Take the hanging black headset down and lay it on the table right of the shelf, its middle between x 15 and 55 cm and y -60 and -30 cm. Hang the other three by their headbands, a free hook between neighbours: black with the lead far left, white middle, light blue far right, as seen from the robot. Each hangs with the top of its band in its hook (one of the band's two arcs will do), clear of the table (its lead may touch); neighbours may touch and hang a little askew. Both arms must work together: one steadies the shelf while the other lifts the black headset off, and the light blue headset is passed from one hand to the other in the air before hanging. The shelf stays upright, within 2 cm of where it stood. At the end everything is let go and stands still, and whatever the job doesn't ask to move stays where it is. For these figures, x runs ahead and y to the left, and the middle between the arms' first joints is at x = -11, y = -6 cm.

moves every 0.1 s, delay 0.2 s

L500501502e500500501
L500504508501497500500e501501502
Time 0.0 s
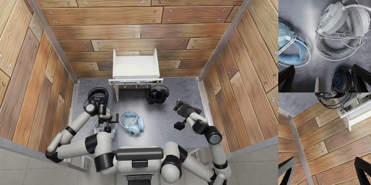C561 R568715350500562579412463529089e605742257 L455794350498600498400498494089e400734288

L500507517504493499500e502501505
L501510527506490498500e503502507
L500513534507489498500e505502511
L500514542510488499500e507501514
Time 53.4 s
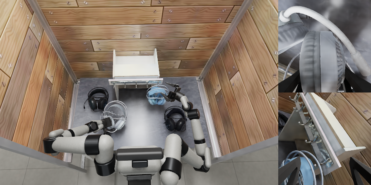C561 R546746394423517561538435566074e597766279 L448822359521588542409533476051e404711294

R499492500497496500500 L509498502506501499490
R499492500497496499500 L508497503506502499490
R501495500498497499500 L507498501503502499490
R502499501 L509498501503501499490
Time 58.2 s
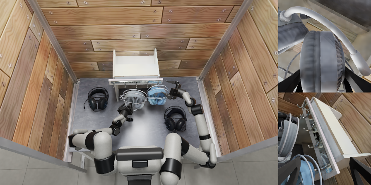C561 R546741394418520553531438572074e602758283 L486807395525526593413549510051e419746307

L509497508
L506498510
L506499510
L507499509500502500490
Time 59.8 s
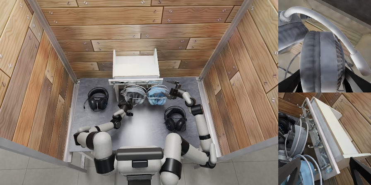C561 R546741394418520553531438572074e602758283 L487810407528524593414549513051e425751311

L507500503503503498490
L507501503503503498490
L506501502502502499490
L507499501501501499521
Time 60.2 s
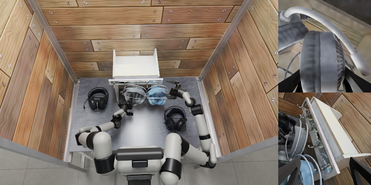C561 R546741394418520553531438572074e602758283 L487811408529521593414549516051e426752312

L507498500501501499521
L506498500501501499519
L505502498
L504502498
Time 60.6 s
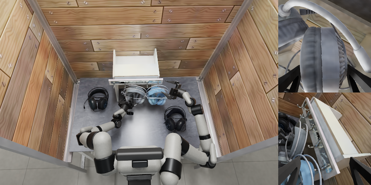C561 R546741394418520553531438572074e602758283 L488810409530519594415549517069e428753312

L503502498
L503502498
L502502498
L502502498
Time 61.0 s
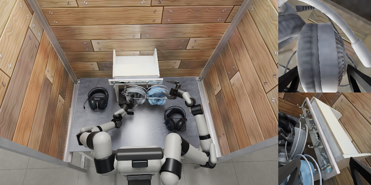C561 R546741394418520553531438572074e602758283 L489810409530519594415550517071e428753312

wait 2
L498499494
L496498488
L494498485
L489499487
L491499487
L492499487500499500509
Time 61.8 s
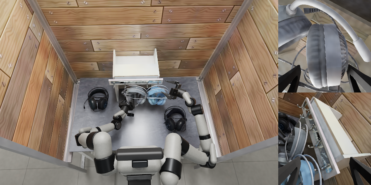C561 R546741394418520553531438572074e602758283 L489809405532519593416550519071e426752310

L491498487500499499509
L489499486499499499505
L490500485
L491501489
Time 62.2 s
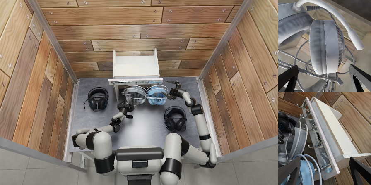C561 R546741394418520553531438572074e602758283 L487808400532518593416551519079e422750308

L488502493496494495500
L484503496494491490500
L487505497494492491500
L484504498495492491500
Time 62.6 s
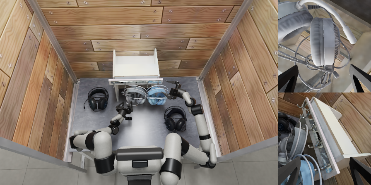C561 R546741394418520553531438572074e602758283 L485807397530519594418555515079e420749306

L483502499494490488500
L486502499495492491500
L486504498495493491500
L483503498494491487500
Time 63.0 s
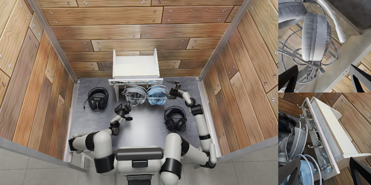C561 R546741394418520553531438572074e602758283 L480809396522522595426567502079e419751303

L485503498495492490500
L485505497495492491500
L483504498494490488500
L485502499495492491500
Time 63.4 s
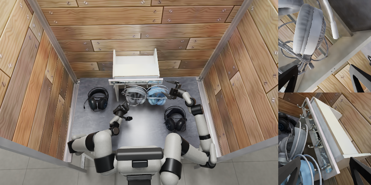C561 R546741394418520553531438572074e602758283 L476810395517525595436577491079e417752300

L486504497494493491500
L484505498493491488500
L487503498495493491500
L487505496495493491500
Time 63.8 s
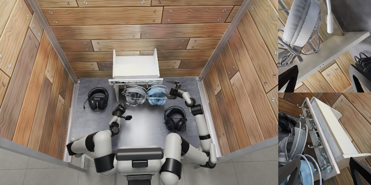C561 R546741394418520553531438572074e602758283 L471810395510530595450584479079e416753298

L484505496493491488500
L486504498495492491500
L487504497495493491500
L485505496493491488500
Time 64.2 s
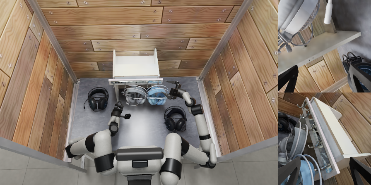C561 R546741394418520553531438572074e602758283 L466811394505535593466589469079e415754295

L487503497495493491500
L487504497494493491500
L486506496493491488500
L488503497495493491500
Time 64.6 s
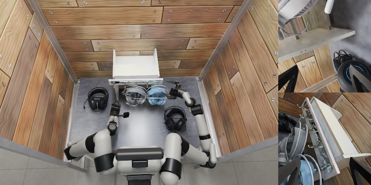C561 R546741394418520553531438572074e602758283 L462812393501541591482590460079e414755293

L489505496495493490500
L486506495493491488500
L489503497495494491500
L490505496494494491500
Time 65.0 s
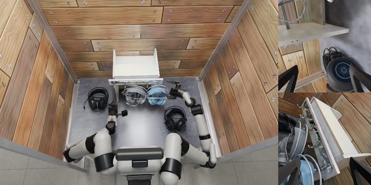C561 R546741394418520553531438572074e602758283 L457813393498547588500588453079e413755290

L487506496493492488500
L490503497495494491500
L490504497494493490500
L489505497492491487500
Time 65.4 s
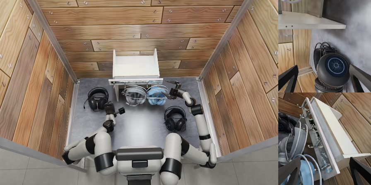C561 R546741394418520553531438572074e602758283 L452814392496553585518584448079e412756288

L491503499495494492500
L492505499494493492500
L489507499491490488500
L486504503490488487500
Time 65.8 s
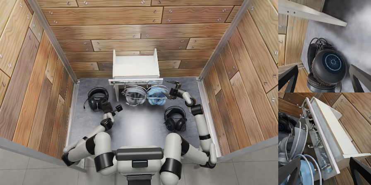C561 R546741394418520553531438572074e602758283 L448815392495559581534577446079e411757286

L490503503490488487500
L492504505489487488500
L492505506489487488500
L492504508489488489500
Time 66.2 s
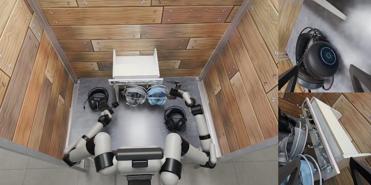C561 R546741394418520553531438572074e602758283 L442817393493569572555563445079e413759287

L491499512490488490500
L496499508493492493500
L497500509493492494500
L496502508491491493500
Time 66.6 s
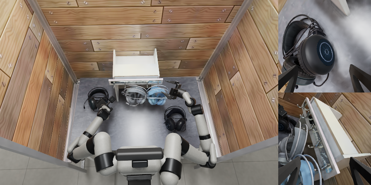C561 R546741394418520553531438572074e602758283 L439818396492579560571547448079e417762291

L496500510492491493500
L498497511494493494500
L498500508493493494500
L497500507493493494500
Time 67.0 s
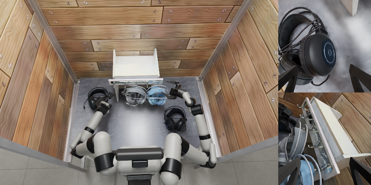C561 R546741394418520553531438572074e602758283 L437819399492586551580536453079e420762298

L498498508495494494500
L499498507495494495500
L499500505495494496500
L501500505495495495500
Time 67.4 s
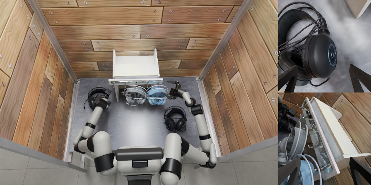C561 R546741394418520553531438572074e602758283 L435819402493590544587527458079e423762304

L501499505496496495500
L499498505496496496500
L499499504496496496500
L501499503497497497500
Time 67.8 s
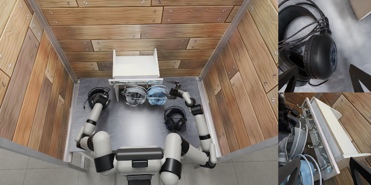C561 R546741394418520553531438572074e602758283 L434819404494592538590521462079e426760308

L501499503497497497500
L501499503497497496500
L499499504496496496500
L499499504496496496500
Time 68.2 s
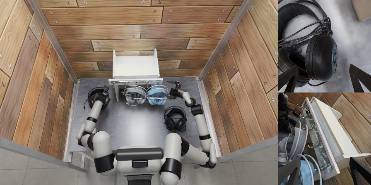C561 R546741394418520553531438572074e602758283 L433820406495594534592517466079e428759312

L501498504497496496500
L501498504497496496500
L500499504496496496500e502487512
L500499503497497497500e501487511
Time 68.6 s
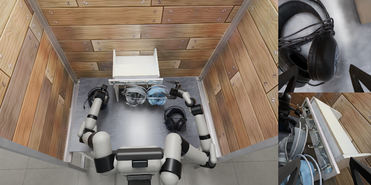C561 R546741394418520553531438572074e602758283 L432820407497595530595513470079e429757315

L499497504
L502499502
L503501500
L503501499
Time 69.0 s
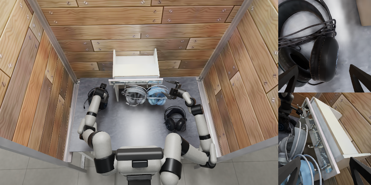C561 R546741394418520553531438572074e602758283 L431819408498596527596509474079e430754319

L503501499
hold
hold
hold
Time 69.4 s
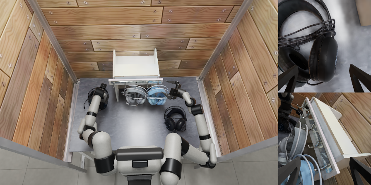C561 R546741394418520553531438572074e602758283 L431819408499596527596509474079e430753319

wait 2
L501505502
L501511504
L500515503
L500514504
L500509505499500500500
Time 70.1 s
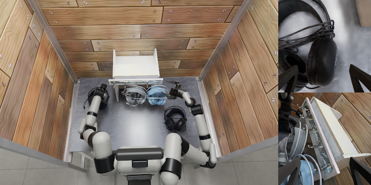C561 R546741394418520553531438572074e602758283 L432823409499596527596508473079e431754319

L501510504
L501511505
L502513505
L502514504
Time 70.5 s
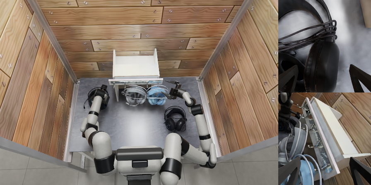C561 R546741394418520553531438572074e602758283 L431828410499597526596508474079e434753322

L502507504
L501507504
L499509506
L499512505
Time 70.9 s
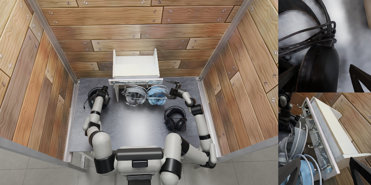C561 R546741394418520553531438572074e602758283 L432833411499597525596508473079e437753324

L501506503500500499460
L502499503500500499460
L499498501500500499460
L498498502500499500460
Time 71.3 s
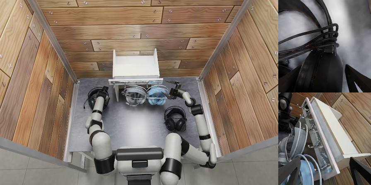C561 R546741394418520553531438572074e602758283 L432837412500597525596507473059e440752326

L497498502500499500460
L497498502501500501460
L496493499
L495489495
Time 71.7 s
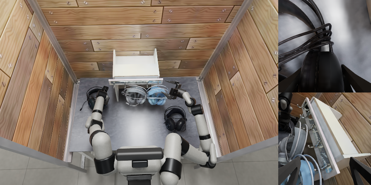C561 R546741394418520553531438572074e602758283 L433837412500597525596507473052e440752326

L490487491
L488489490
L492491491
L495491492501499500490
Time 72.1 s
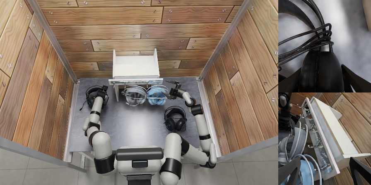C561 R546741394418520553531438572074e602758283 L431832411501596527596507472052e436753323

L497489491503500500490
L496490488503500500490
L492492489
L496494489505499500490
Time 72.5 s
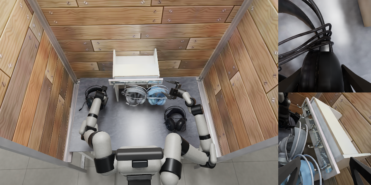C561 R546741394418520553531438572074e602758283 L432828408502596530596507472052e431756317

L503493490510500499490
L506495487511500499490
L502501489506500500490
L502501490506500499490
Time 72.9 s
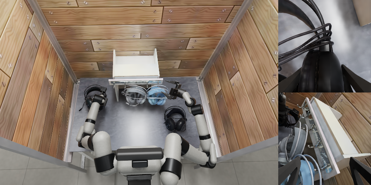C561 R546741394418520553531438572074e602758283 L432824405502592539596510472052e427762308

L504493494511501499490
L507491492514501499490
L504499490507500499490
L504500490507500499490
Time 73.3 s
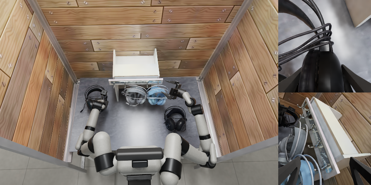C561 R546741394418520553531438572074e602758283 L434823402503586551595513473052e426768298

L504495492511500499490
L507491491513501499490
L504498491507500500490
L503498492507500500490
